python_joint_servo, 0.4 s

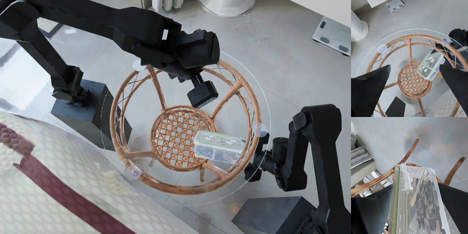R joints -41 164 29 84 -25 103, 183 -167 -196, 20 68 -70, -77 -33 -54, 66. L joints 3 90 74 -45 -18 -27, 187 58 170, 45 -33 -83, -60 -80 -1, 86. Camera -114 -41 721, 29 17 -94, 51 -86 0
right.servo_j([-0.711, 2.855, 0.507, 1.459, -0.428, 1.800])
right.gripper.move(0.066)
left.servo_j([0.051, 1.574, 1.296, -0.781, -0.306, -0.478])
left.gripper.move(0.086)

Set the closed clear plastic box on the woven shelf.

right.servo_j([-0.712, 2.845, 0.519, 1.453, -0.434, 1.836])
right.gripper.move(0.086)
